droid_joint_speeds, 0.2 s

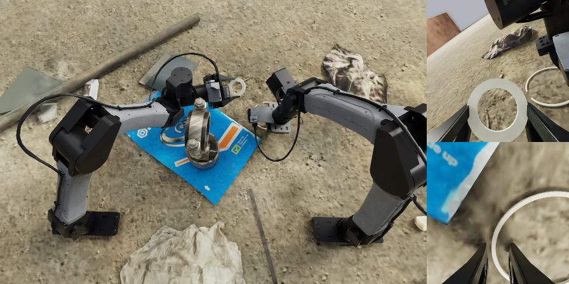R joints 29 119 81 -47 -8 -62, 335 -186 14, 0 16 -99, 100 3 1, 24. L joints -38 136 83 42 33 35, 426 -53 118, 31 -94 -15, -85 -20 -48, 55. Camera 54 -4 717, 30 2 -95, 2 -100 -2

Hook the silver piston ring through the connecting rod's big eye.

[0.00, -0.01, -0.01, 0.03, 0.00, 0.01, 1.00, 0.00, 0.00, 0.00, 0.00, 0.00, 0.00, 0.86]
